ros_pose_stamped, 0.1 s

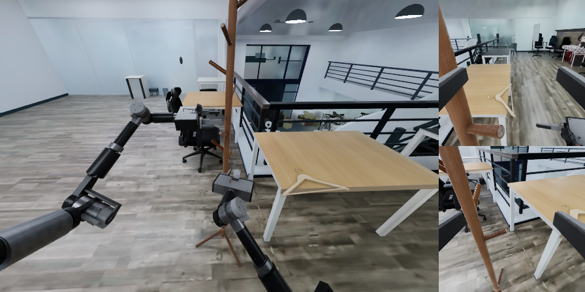R 661 -92 1027, 92 -30 -26, -31 -95 0, 82. L 729 12 1283, 8 -100 0, -100 -8 -1, 82. Base. Head 0 32. Camera 136 -1 1519, 84 1 -54, 1 -100 0
right_pose: {position: {x: 0.6606, y: -0.0918, z: 1.0266}, orientation: {x: 0.784, y: -0.124, z: 0.601, w: 0.097}}
right_gripper: {position: 0.0818}
left_pose: {position: {x: 0.7289, y: 0.0124, z: 1.2830}, orientation: {x: 0.516, y: -0.484, z: 0.522, w: 0.476}}
left_gripper: {position: 0.0819}
base: {forward: 0.0000, left: 0.0000, turn_left: 0.000}
head: {pan: 0.000, tilt: 0.559}

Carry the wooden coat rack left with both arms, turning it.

right_pose: {position: {x: 0.6606, y: -0.0919, z: 1.0267}, orientation: {x: 0.783, y: -0.125, z: 0.601, w: 0.097}}
right_gripper: {position: 0.0811}
left_pose: {position: {x: 0.7288, y: 0.0123, z: 1.2831}, orientation: {x: 0.516, y: -0.484, z: 0.522, w: 0.476}}
left_gripper: {position: 0.0820}
base: {forward: 0.0101, left: 0.0023, turn_left: 0.011}
